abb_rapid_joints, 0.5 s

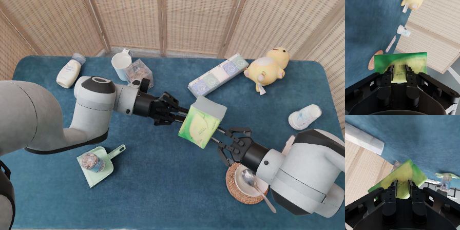R joints 11 -6 -17 -159 107 127 -38, 450 -148 177, 56 72 -41, -83 46 -32, 24. L joints 14 28 -20 -121 -76 105 -16, 507 -31 183, -13 -97 -20, 42 -23 88, 25. Camera 246 -8 838, 37 1 -93, 7 -100 1
T_ROB_R: MoveAbsJ [11.1,-6.4,-16.7,-159.0,107.0,127.5,-37.8], vmax, fine, tool0;
T_ROB_R: g_MoveTo 23.7;
T_ROB_L: MoveAbsJ [13.7,27.6,-20.3,-121.2,-75.7,105.2,-16.0], vmax, fine, tool0;
T_ROB_L: g_MoveTo 24.8;

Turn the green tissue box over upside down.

T_ROB_R: MoveAbsJ [8.1,0.8,-20.4,-158.3,108.5,104.8,-66.4], vmax, fine, tool0;
T_ROB_R: g_MoveTo 23.6;
T_ROB_L: MoveAbsJ [14.6,36.6,-22.0,-111.3,-69.6,92.9,1.8], vmax, fine, tool0;
T_ROB_L: g_MoveTo 24.9;
